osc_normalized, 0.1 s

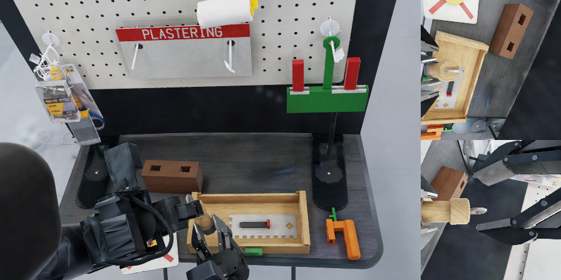R 408 -74 128, 93 38 -5, 37 -88 29, 34. L 395 -42 202, 56 -25 -79, 15 -91 39, 49. Camera 9 -202 883, 63 14 -76, 8 -99 -12

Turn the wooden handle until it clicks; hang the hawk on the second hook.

[0.000, 0.000, 0.000, 0.000, 0.000, 0.000, 0.65, 0.020, -0.014, -0.038, 0.000, 0.000, 0.000, 0.09]
